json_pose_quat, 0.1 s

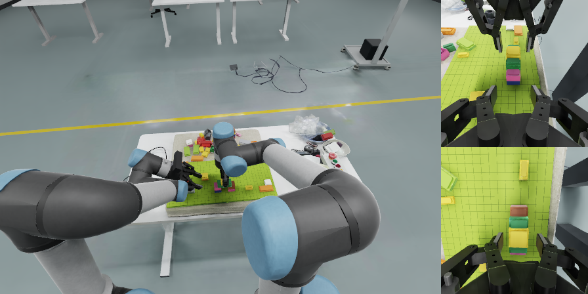R 472 -21 143, -1 0 -100, -100 -2 1, 50. L 471 95 143, 1 -77 -64, -100 -2 0, 50. Camera -100 12 946, 69 -2 -72, -6 -100 -3
{"right": {"position": [0.472, -0.021, 0.143], "rotation": [0.003, 0.713, -0.701, -0.001], "gripper": 0.050}, "left": {"position": [0.471, 0.095, 0.143], "rotation": [0.298, 0.647, -0.634, 0.302], "gripper": 0.050}}

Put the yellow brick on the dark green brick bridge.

{"right": {"position": [0.473, -0.026, 0.191], "rotation": [0.001, 0.713, -0.701, 0.001]}}
